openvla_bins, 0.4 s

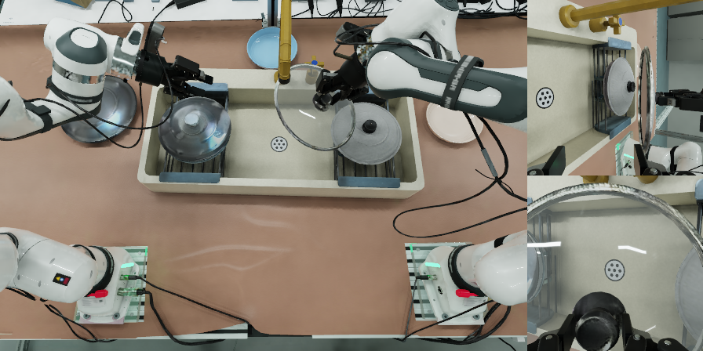R 167 -207 841, -40 27 88, 92 14 37, 46. L -153 -235 828, 88 19 44, 47 -26 -84, 65. Camera 1035, -2 -32 -95

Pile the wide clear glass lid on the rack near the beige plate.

174 131 134 126 157 119 16 86 124 147 129 105 135 185
